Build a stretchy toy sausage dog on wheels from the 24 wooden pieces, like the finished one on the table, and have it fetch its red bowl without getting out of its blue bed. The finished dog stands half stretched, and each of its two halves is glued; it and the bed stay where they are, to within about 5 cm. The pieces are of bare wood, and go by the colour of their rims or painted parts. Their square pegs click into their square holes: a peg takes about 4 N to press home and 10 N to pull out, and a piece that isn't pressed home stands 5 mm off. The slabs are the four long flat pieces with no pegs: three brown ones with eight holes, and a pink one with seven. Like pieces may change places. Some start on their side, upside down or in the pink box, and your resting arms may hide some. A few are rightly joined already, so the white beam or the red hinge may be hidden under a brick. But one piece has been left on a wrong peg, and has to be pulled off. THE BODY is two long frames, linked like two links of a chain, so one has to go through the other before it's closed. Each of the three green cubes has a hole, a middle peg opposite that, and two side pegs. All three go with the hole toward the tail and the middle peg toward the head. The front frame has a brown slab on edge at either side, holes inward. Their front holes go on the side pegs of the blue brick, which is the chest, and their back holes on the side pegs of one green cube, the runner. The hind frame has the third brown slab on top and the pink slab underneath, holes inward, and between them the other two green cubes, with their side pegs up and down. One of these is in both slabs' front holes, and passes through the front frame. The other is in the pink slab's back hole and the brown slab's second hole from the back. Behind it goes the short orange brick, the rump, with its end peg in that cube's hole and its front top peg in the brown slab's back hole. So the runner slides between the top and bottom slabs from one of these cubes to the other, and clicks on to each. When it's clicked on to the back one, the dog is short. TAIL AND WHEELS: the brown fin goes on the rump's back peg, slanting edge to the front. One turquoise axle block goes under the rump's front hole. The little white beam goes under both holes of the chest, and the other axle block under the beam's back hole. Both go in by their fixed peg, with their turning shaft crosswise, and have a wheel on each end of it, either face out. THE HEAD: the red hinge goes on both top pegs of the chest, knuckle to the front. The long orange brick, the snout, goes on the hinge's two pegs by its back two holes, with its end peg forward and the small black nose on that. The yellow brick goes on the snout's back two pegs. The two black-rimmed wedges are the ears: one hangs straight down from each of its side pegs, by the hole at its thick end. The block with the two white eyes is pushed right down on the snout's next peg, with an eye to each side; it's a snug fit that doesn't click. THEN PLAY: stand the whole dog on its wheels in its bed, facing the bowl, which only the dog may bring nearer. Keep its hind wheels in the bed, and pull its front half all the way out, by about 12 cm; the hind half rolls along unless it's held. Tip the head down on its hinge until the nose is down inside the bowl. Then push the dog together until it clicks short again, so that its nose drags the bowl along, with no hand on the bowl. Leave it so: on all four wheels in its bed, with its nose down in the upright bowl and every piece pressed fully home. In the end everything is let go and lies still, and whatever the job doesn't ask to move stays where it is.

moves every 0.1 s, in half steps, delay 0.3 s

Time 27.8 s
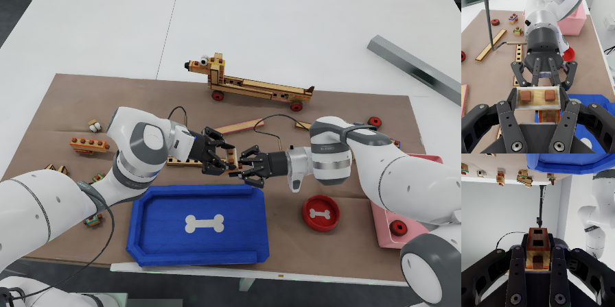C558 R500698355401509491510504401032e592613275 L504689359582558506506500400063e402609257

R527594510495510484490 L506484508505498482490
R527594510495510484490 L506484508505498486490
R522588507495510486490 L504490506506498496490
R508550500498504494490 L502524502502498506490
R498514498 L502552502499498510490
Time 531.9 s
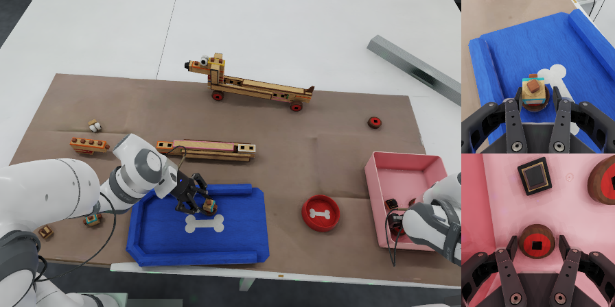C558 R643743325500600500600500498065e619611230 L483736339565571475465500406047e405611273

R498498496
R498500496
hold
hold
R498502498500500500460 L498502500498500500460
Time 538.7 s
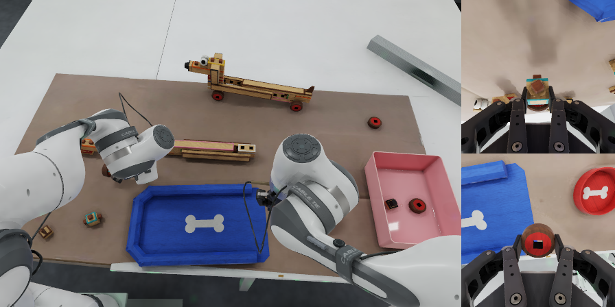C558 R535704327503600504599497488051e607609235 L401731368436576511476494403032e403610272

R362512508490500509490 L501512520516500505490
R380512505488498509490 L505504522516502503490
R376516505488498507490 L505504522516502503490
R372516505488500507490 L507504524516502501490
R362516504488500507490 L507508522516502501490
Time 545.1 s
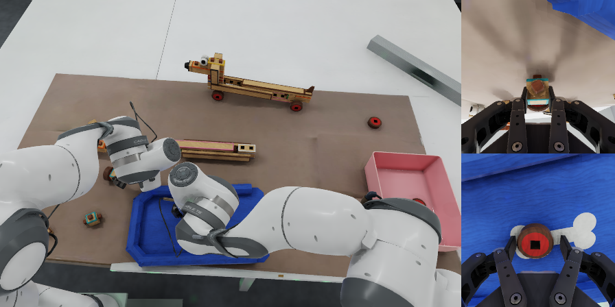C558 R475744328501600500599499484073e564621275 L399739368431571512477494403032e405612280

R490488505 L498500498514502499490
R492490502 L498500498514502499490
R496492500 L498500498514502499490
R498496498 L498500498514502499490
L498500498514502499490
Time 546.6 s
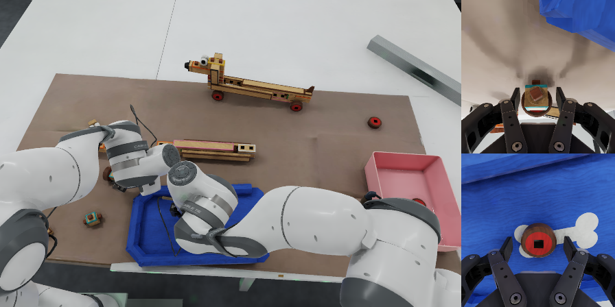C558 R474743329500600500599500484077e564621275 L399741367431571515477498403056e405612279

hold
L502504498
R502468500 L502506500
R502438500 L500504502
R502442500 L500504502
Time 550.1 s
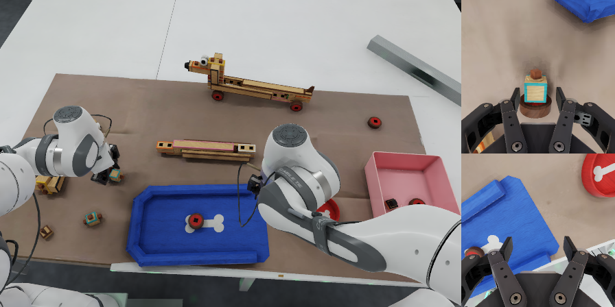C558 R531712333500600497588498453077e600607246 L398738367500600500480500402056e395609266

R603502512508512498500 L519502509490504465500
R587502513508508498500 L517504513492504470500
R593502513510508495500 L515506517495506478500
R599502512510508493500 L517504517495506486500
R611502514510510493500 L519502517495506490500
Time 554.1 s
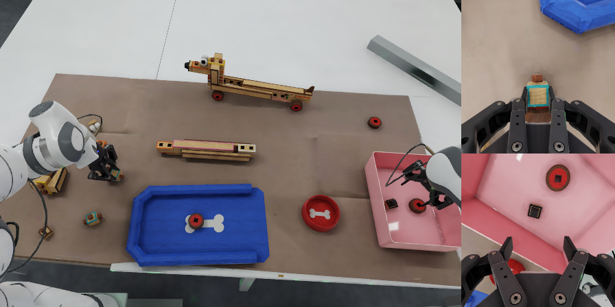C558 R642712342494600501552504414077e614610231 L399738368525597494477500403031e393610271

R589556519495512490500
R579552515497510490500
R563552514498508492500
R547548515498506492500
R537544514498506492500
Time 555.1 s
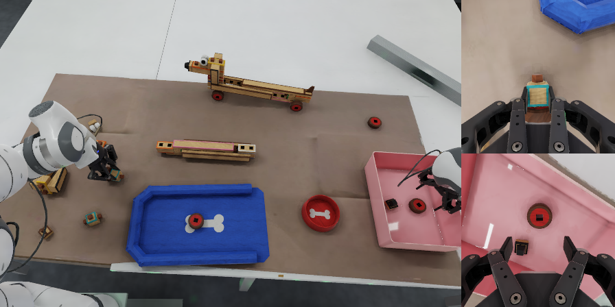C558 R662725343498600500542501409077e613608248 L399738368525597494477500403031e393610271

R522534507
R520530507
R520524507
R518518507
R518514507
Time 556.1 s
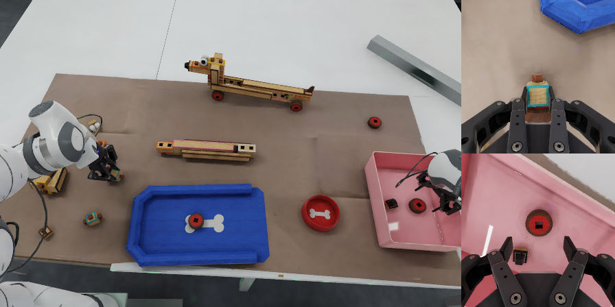C558 R663729344498600500541501409077e613608252 L399738368525597494477500403031e393610271

hold
hold
R500496502
R500494502
R500494502
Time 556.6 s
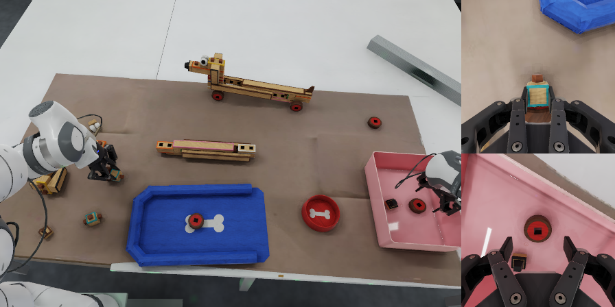C558 R665732344500600499541499409077e612609255 L399738368525597494477500403031e393610271

R500496502
R498496500
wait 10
R498522498 L500474500
R498546498500498500500 L500446500
R500558498 L508420494499500510490
R504568500 L515404483497500522490
R508562500 L519416481495498524490
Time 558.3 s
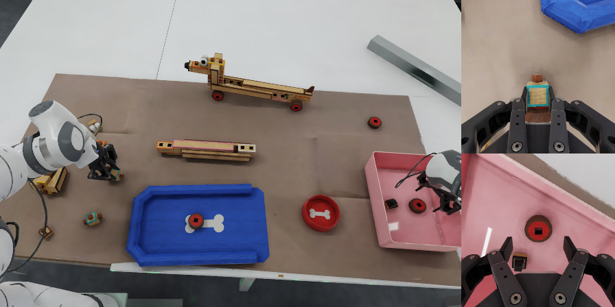C558 R665731345500600500541500409077e612609255 L399737368525597494477500403031e393610271

R510556501 L540432470496498532490
R510550501 L552450461496498538490
R510540501 L546470465496496532490
R510532499 L558484461498496534490
R510524497 L562492456498498536490
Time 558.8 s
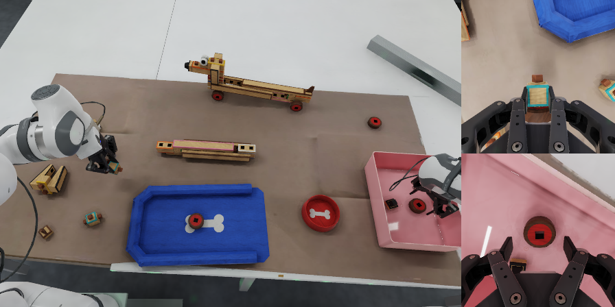C558 R664739345498600500542500409077e611609260 L403722367513599494475497403031e393609261

R508520500 L556498457498498534490
R508518500 L565500452498498536490
R506516498 L567502450498498536490
R504514498 L559500454498498534490
R502508500500500500490 L563500454500498536490
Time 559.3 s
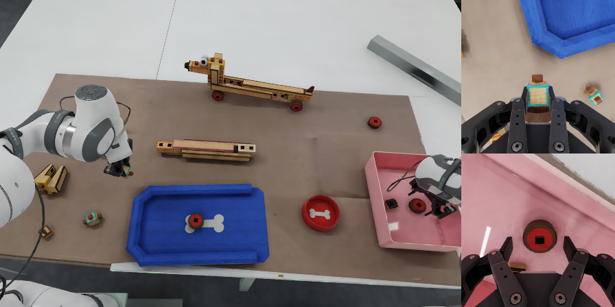C558 R665741345499600500542500409077e611610263 L415718361492599493476491403031e396609257

R502502500500500500490 L568498458500498538490
R500498502500500500490 L562498466500498536490
R500496502500500500460 L570502470498498538490
R500496502500500500460 L575506474498498540490
R500496502500500500460 L571510480498498538490
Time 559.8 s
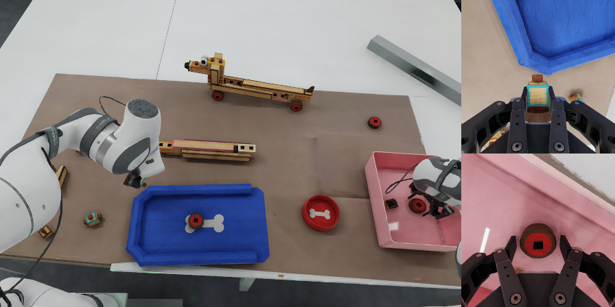C558 R665744344500600499542499409067e610610265 L428718352472596493477486404031e399609256

R500496502500500500460 L579510479498498538490
R500496502500500500460 L583510477496498540490
R500496502500500500460 L575510480498498536490
R500496502500500500460 L581510479498498538490
R500496500 L583510477498498540490
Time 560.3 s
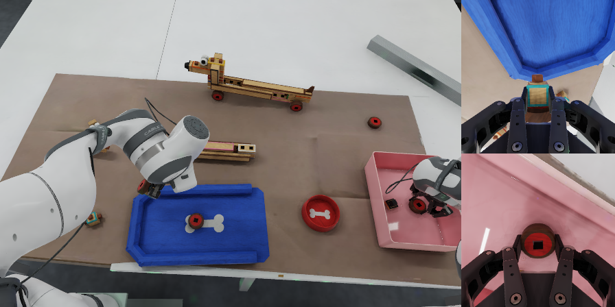C558 R665744344500600499542499409051e610610265 L441717344452587493480481404031e405610263

L577510480498498538490
L583514479500498540490
L587516477500498542490
L579518481500498538490
L583528481500500540490
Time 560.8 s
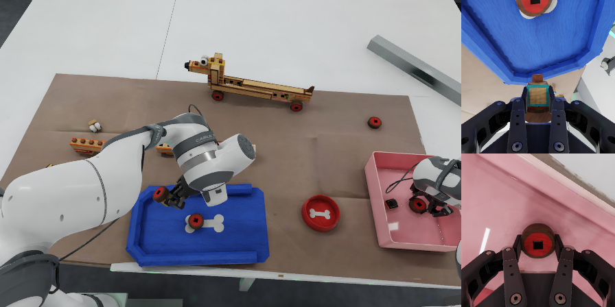C558 R665743345500600500542500409051e610610265 L454716336434575492484476404031e415613276

L581536481500500542490
L567536486502500538490
L554548493502500532490
L538554500503498526490
L524554505503498522490
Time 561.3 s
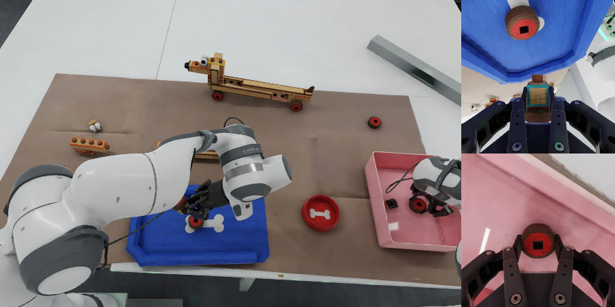C558 R665743345500600500542500409051e610610265 L467717330419559491489471405031e429623288

L516548505505498518490
L512536505505500516490
L508530506505500512490
L508526506507500510490
L506526506506500508490
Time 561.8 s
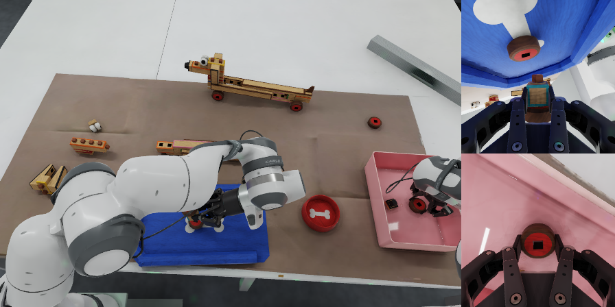C558 R665743345500600499542499409051e610610265 L472725329413549491493469405031e439632296

L504528506506500508490
L504532506506502508490
L504534506506502508490
L504530508506502508490
L506526508506502506490
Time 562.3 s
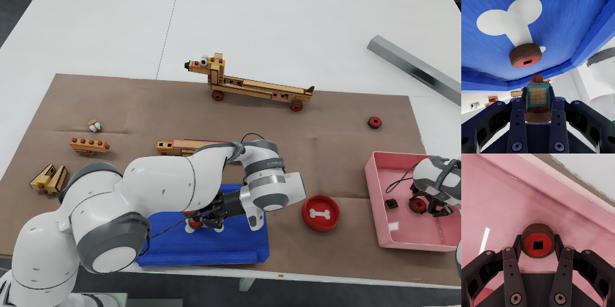C558 R665743345500600499542499409051e610610265 L473728329413547490494468405031e441635297

L506522508506500506490
L506520508508500504490
L506520508508500504490
L506520506506502504490
L506514502
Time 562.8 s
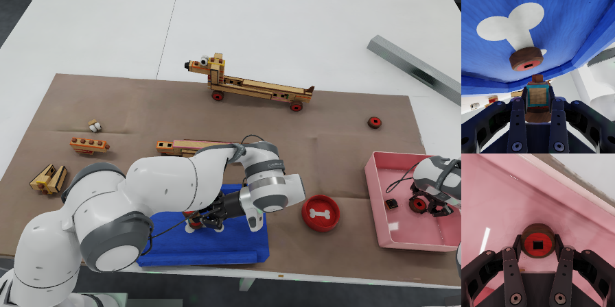C558 R665743345500600500542500409051e610610265 L473729329412546490494468405031e442636298

L504508500
hold
L498496502
L496494502
L496494502
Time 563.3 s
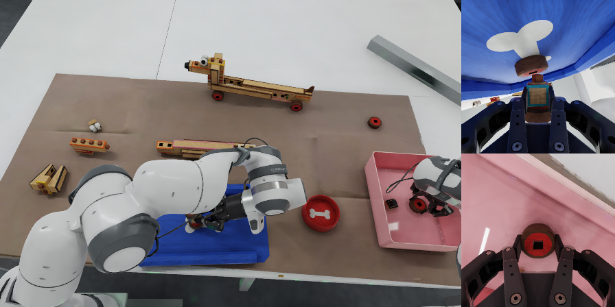C558 R665743345500600499542499409051e610610265 L474732329411545492494471404031e444638298

L496494500
L496494498
L496496498
L496496498
L496496498
L496496498
L496496498
L496496498
L496496496
L498498496
L498498496
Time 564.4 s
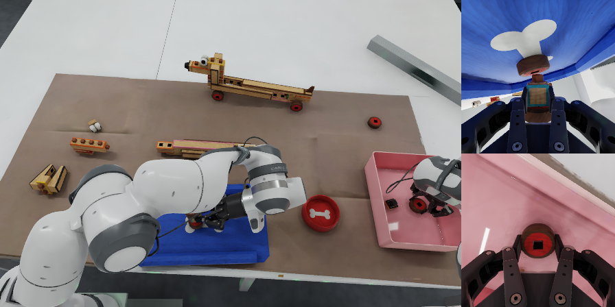C558 R665743345500600499542499409051e610610265 L474732330411545492494472404031e445639298

L498500496
L496500496
L498502498
hold
hold
hold
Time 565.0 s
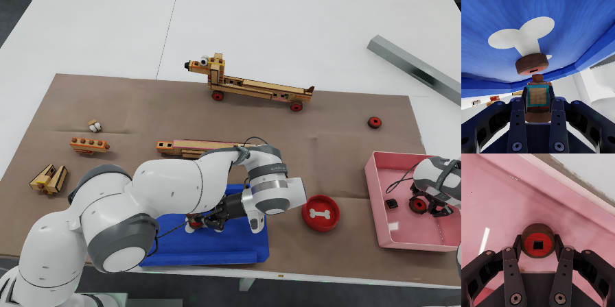C558 R665743344500600499542499409051e610610265 L474732329411545492494471404031e444638298

hold
L502504500
L502508500
L502510500
L502512500
L502516500
L502518502
L502518502
L502518502
L502518502
L504518502
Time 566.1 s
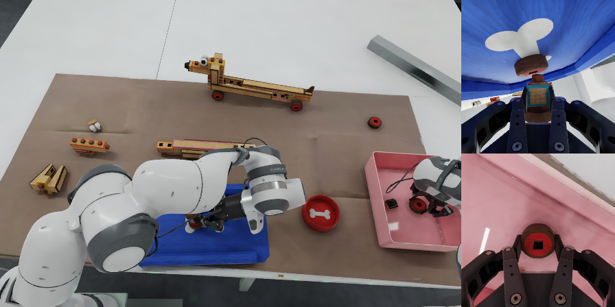C558 R665743344500600499542499409051e610610265 L473732329411545492494471405031e444638298

L504516502
L504514502
L504514504
L504514504
L504512504
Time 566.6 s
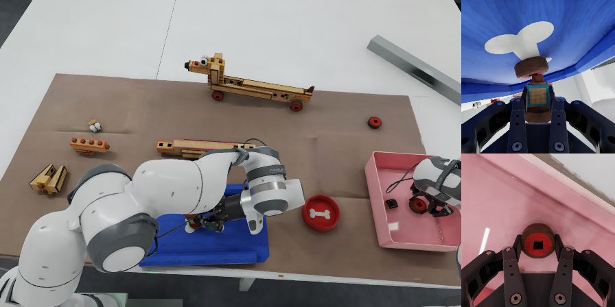C558 R665743344500600499542499409051e610610265 L473733329411545492493471405031e444638298

L504512502
L504512502
L504512502
L504512502
L504508502
L502504502
L502504508
L503504512
L503504518
L503504522
L501504524
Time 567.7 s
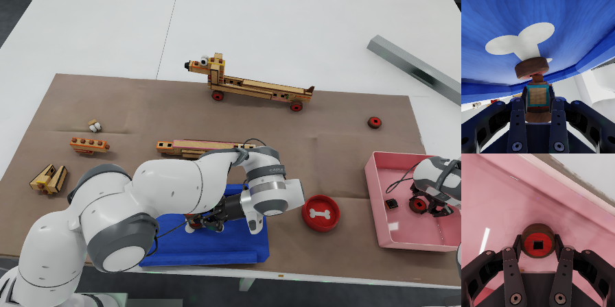C558 R665743344500600499542499409051e610610265 L473733329411545492493471405031e444638298

L503504522
L499504520
L497502520
L493502518
L489504519
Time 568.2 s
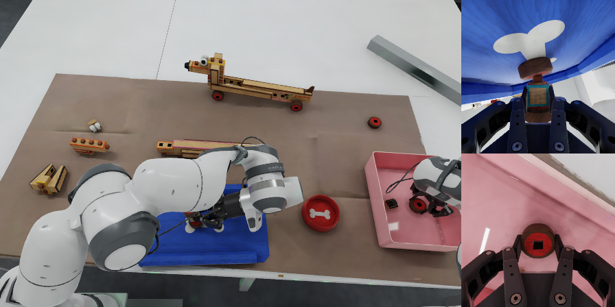C558 R665743344500600499542499409051e610610265 L472734331411545492494471404031e444639299

L489504519
L487504517
L489504517
L489504515
L491504515
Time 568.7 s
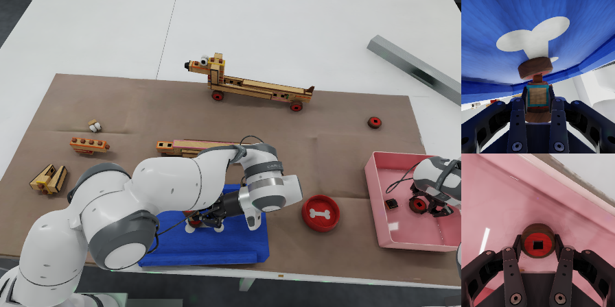C558 R665743344500600499542499409051e610610265 L472734332411545491495471404031e444639299

L491504513
L491504513
L491504513
L491504513
L493504510
L493504510
L492504508
L492504508
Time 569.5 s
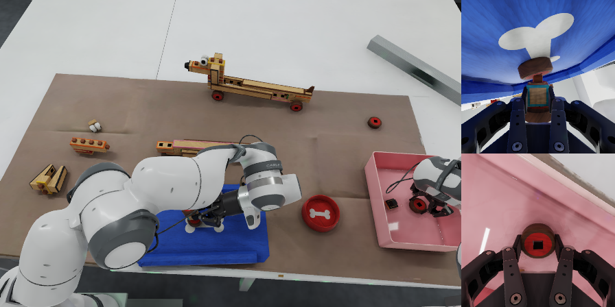C558 R665743344500600499542499409051e611610265 L471734332411545491495471404031e444639299

L494504508
L498504502508502506490
L500504498515502511490
L502502496517502511490
L504504494523502517490
L506504492527500520490
L506506492529500520490
L508506492527498520490
L508506494523498517490
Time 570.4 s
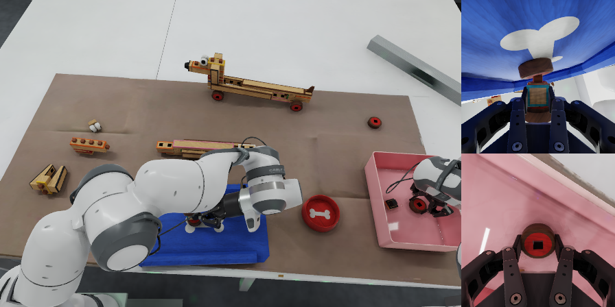C558 R665743344500600499542499409051e611610265 L471734332409541495495477403031e445640298

L508506494521496515490
L508506494519496513490
L508506494519496513490
L508506494519496513490
L508504496519496513490
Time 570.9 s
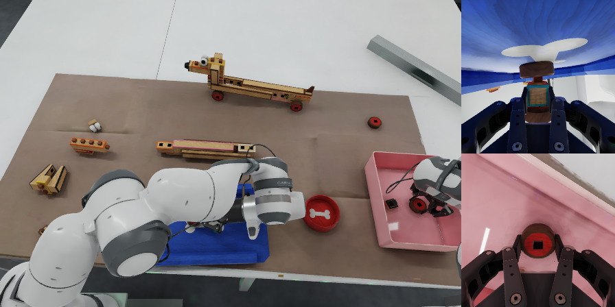C558 R665743344500600499542499409051e611610265 L471734331406533501495489401031e449642297

L510504495517496511490
L510504495517496511490
L510502495512498507490
L510500497510498505490
L510496497508498504490
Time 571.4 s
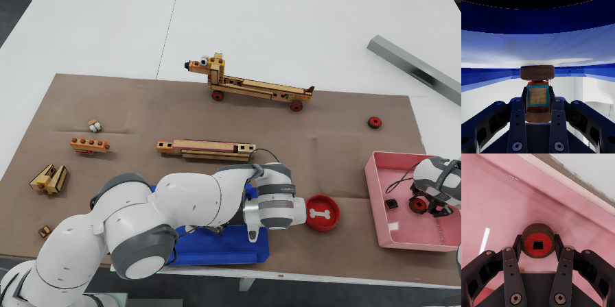C558 R665743344500600499542499409051e610610265 L471735331404527503496497400031e452646296

L510494497506498504490
L510494497506498504490
L510494497506498502490
L510494497
L508494498
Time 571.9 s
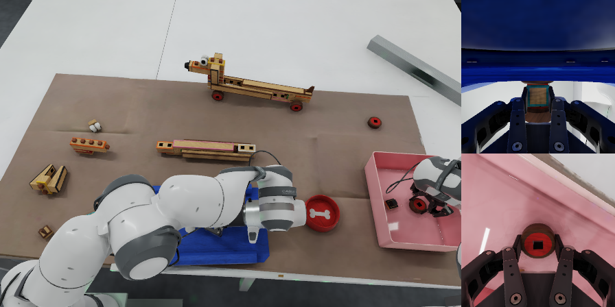C558 R665743344500600499542499409051e610610265 L471736331403525504496500400031e453647296

L504496498
L500496498
L496496498
L496496498
L496496498
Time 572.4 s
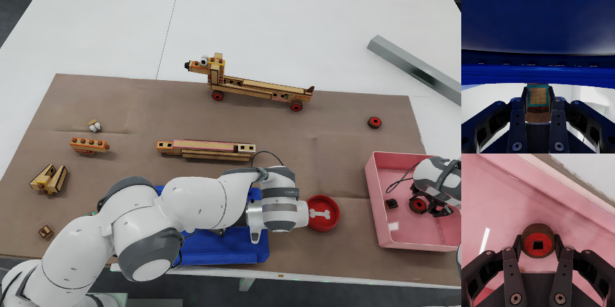C558 R665743344500600499542499409051e610610265 L473736331403524504497503400031e455648296

L496496496
L496496496
L498496496
L498498496
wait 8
L498504498
L500510498496500498490
L500516498496500496490
L500522500494500494490
L500524502496502494490
L500522502494502494490
L500522502494502492490
